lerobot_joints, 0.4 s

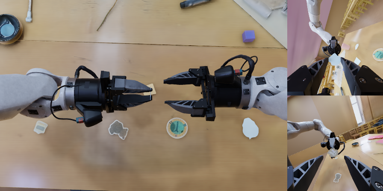R joints -163 39 110 -104 109 -40 58, 304 -58 208, 0 100 0, 92 0 -40, 61. L joints 171 40 -122 -107 22 -34 47, 306 -4 211, -1 -100 -3, -34 3 -94, 34. Camera 149 0 858, 23 0 -97, 0 -100 0
{"right_j1.pos": -162.8, "right_j2.pos": 39.0, "right_j3.pos": 109.9, "right_j4.pos": -104.2, "right_j5.pos": 108.7, "right_j6.pos": -39.9, "right_j7.pos": 57.8, "right_grip.pos": 74, "left_j1.pos": 170.7, "left_j2.pos": 40.3, "left_j3.pos": -122.4, "left_j4.pos": -106.8, "left_j5.pos": 22.2, "left_j6.pos": -34.2, "left_j7.pos": 46.5, "left_grip.pos": 42}

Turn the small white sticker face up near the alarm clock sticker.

{"right_j1.pos": -164.0, "right_j2.pos": 42.1, "right_j3.pos": 111.6, "right_j4.pos": -105.3, "right_j5.pos": 108.9, "right_j6.pos": -41.0, "right_j7.pos": 54.0, "right_grip.pos": 72, "left_j1.pos": 167.7, "left_j2.pos": 43.4, "left_j3.pos": -117.9, "left_j4.pos": -107.0, "left_j5.pos": 21.4, "left_j6.pos": -32.9, "left_j7.pos": 50.1, "left_grip.pos": 28}
